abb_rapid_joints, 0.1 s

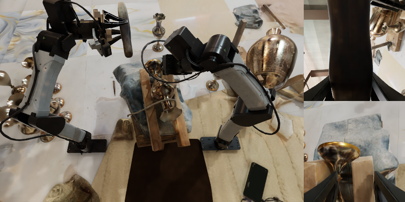R joints 62 97 132 -89 19 49, 212 -59 394, 54 35 -76, 21 -94 -28, 49. L joints -19 85 111 -37 60 99, 277 96 518, 17 -98 -9, -3 9 -100, 43. Camera -197 7 886, 47 0 -88, -2 -100 -1
T_ROB_R: MoveAbsJ [62.4,96.9,132.0,-88.6,18.6,49.4], vmax, fine, tool0;
T_ROB_R: g_MoveTo 48.8;
T_ROB_L: MoveAbsJ [-19.4,84.7,110.6,-36.6,60.3,98.6], vmax, fine, tool0;
T_ROB_L: g_MoveTo 42.7;

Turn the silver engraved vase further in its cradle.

T_ROB_R: MoveAbsJ [63.4,100.0,138.3,-95.2,14.0,55.8], vmax, fine, tool0;
T_ROB_R: g_MoveTo 42.1;
T_ROB_L: g_MoveTo 0.0;
